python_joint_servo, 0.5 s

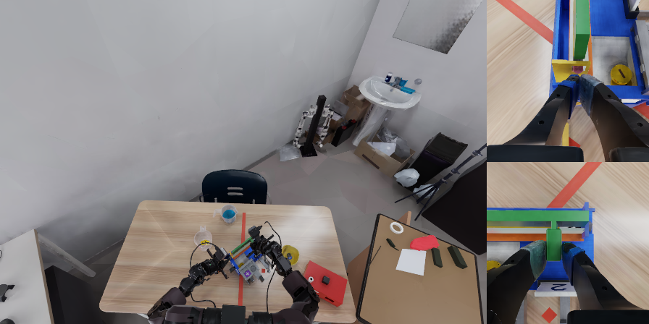R joints 36 24 -47 74 39 9 -39, 389 -52 118, 46 40 -79, 66 -75 1, 12. L joints -18 -33 43 73 -25 -21 2, 324 63 86, 57 -64 -52, -75 -66 0, 0. Camera -66 -15 1238, 67 3 -74, 5 -100 1
right.servo_j([0.632, 0.425, -0.823, 1.287, 0.684, 0.162, -0.677])
right.gripper.move(0.012)
left.servo_j([-0.318, -0.580, 0.755, 1.277, -0.443, -0.368, 0.037])
left.gripper.move(0.000)

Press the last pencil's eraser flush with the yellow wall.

right.servo_j([0.623, 0.417, -0.831, 1.267, 0.669, 0.162, -0.647])
right.gripper.move(0.000)
left.servo_j([-0.310, -0.596, 0.753, 1.276, -0.441, -0.378, 0.028])
